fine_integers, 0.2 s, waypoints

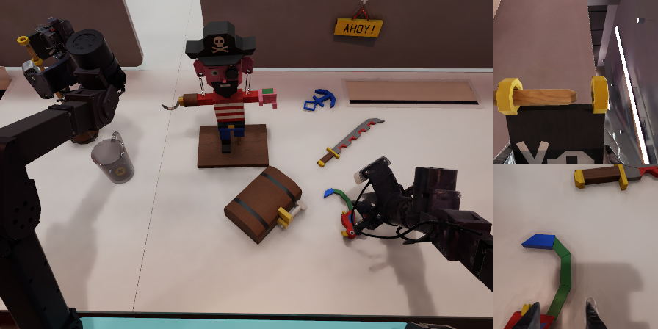R 301 -255 49, 56 37 -74, 56 -83 0, 28. L 541 400 273, 57 82 2, 0 -2 100, 56. Camera -21 -14 690, 54 2 -84, 2 -100 -1
30075,-25493,4947,-26315,-8025,-10218,2775,54062,39989,27330,5918,18562,18905,5563

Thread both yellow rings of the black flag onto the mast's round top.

30094,-25496,4954,-26311,-8030,-10243,2684,54171,39914,26375,5945,18530,18872,1474
